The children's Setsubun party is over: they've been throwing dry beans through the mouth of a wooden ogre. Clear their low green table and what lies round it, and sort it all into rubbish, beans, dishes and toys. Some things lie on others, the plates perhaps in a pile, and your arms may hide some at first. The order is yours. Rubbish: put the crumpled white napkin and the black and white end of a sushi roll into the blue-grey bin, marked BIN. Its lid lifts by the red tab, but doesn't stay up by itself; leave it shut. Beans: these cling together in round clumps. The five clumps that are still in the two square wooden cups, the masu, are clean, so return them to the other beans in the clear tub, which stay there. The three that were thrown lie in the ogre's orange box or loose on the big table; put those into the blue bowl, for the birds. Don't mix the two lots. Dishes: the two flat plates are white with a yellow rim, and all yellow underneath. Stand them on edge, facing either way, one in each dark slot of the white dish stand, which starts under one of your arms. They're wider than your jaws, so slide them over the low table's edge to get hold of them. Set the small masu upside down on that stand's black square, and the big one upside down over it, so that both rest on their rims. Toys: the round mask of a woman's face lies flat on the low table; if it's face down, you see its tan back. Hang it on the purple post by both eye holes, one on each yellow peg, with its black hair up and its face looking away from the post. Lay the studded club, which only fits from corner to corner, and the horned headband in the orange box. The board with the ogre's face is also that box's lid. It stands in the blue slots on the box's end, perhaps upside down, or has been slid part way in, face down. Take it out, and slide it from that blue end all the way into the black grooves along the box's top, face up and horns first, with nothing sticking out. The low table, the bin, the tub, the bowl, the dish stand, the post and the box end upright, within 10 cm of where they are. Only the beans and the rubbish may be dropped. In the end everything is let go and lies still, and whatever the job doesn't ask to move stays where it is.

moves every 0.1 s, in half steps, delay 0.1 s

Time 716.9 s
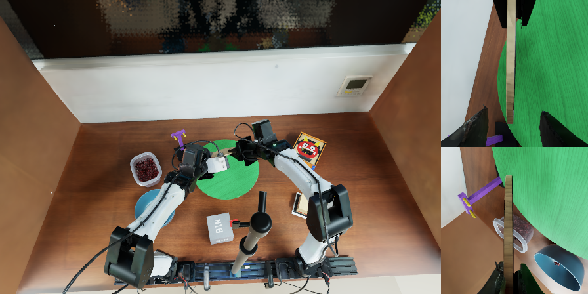C556 R504700380430564532528566430005 L487702375536561571527565430041

L512506523
L509508513
L507508507
L507508507
L507508507
L507508507
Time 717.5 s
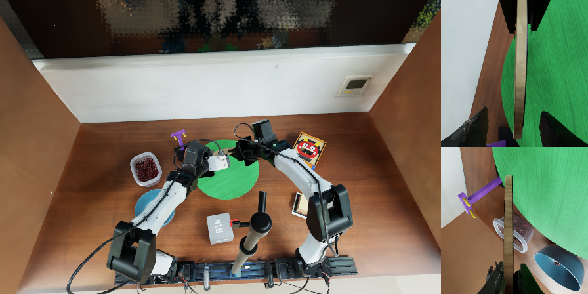C556 R504700380430564532528566430005 L488703377537559572528567431041

L505504506
L503496506
L501492506
L501490506
L501490506
